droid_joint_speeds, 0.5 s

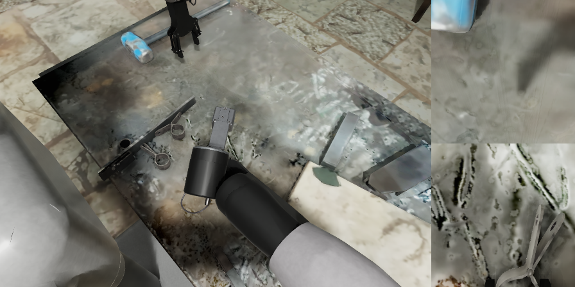R joints 77 37 -108 -119 123 27 -58, 328 -28 19, 28 20 -94, 57 -82 0, 36. L joints -107 41 131 -64 136 -14 65, 509 299 110, 2 -21 -98, 99 12 0, 60. Camera 129 -237 689, 34 37 -86, 74 -67 0

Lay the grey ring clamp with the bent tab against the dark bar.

[0.01, 0.00, 0.00, 0.00, 0.00, 0.01, 0.00, 1.00, 0.00, 0.00, 0.00, -0.01, 0.00, 0.00, 0.00, 0.14]
